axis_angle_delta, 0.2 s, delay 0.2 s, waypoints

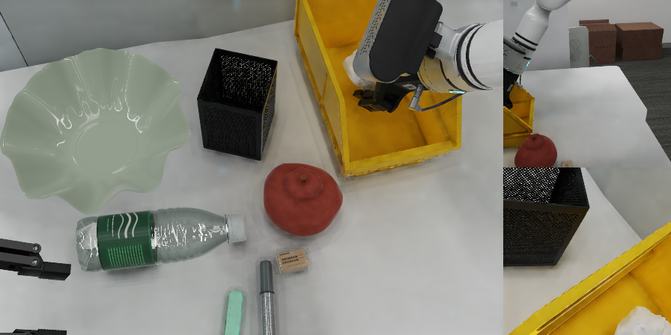R 567 -203 59, 55 18 -81, 74 -56 38, 45. L 320 153 215, -13 -86 -49, -99 15 0, 38. Camera 165 35 666, 46 -10 -88, -22 -98 0

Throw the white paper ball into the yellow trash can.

right position: 1.1 0.4 -1.0; rotation: 0.61 -0.74 -0.28 1.1; gripper: 0.0
left position: 0.0 0.0 0.0; rotation: -0.45 -0.09 0.89 0.3; gripper: 3.7
